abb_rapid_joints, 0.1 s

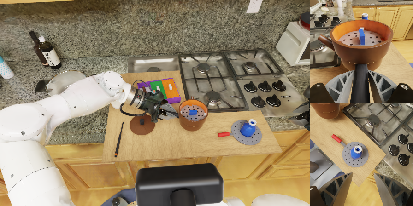R joints 136 -39 -125 -108 56 34 68, 315 -420 230, 44 18 -88, 68 -71 19, 38. L joints -9 -55 27 -77 -76 -3 -57, 450 -55 90, -13 -84 -52, -99 15 1, 21. Camera -21 27 722, 65 -1 -76, -4 -100 -3
T_ROB_R: MoveAbsJ [135.9,-38.7,-124.8,-108.4,56.4,34.3,67.7], vmax, fine, tool0;
T_ROB_R: g_MoveTo 37.8;
T_ROB_L: MoveAbsJ [-9.1,-54.7,27.2,-76.8,-76.2,-2.7,-56.6], vmax, fine, tool0;
T_ROB_L: g_MoveTo 20.9;

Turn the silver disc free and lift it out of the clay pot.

T_ROB_R: g_MoveTo 38.1;
T_ROB_L: MoveAbsJ [-7.9,-56.0,27.3,-72.8,-75.6,-5.4,-61.1], vmax, fine, tool0;
T_ROB_L: g_MoveTo 0.0;
